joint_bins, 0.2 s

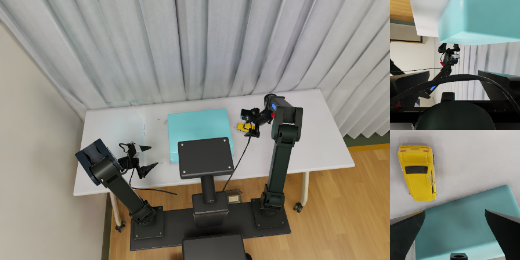R joints -13 133 90 -53 -32 -85, 407 -245 82, 3 51 -86, -95 29 14, 84. L joints 34 111 49 -73 70 134, 251 222 186, 35 -91 -23, 93 37 -5, 83. Camera -181 42 1135, 50 -2 -87, -7 -100 -2

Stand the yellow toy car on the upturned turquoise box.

131 132 136 126 140 134 255 128 129 129 127 128 129 253
